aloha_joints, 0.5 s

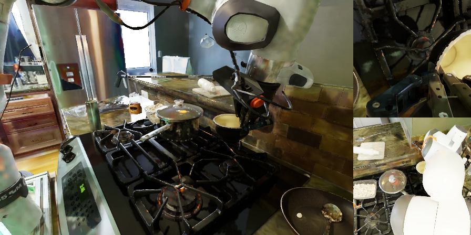R joints -10 22 -24 -97 28 112 -30, 587 -270 173, 11 28 -95, 24 92 30, 4. Camera 170 -539 394, 53 77 -36, 82 -57 -1
[-0.176, 0.381, -0.419, -1.691, 0.491, 1.959, -0.529, 0.04]

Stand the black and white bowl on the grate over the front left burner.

[-0.168, 0.370, -0.424, -1.687, 0.455, 1.928, -0.500, 0.00]
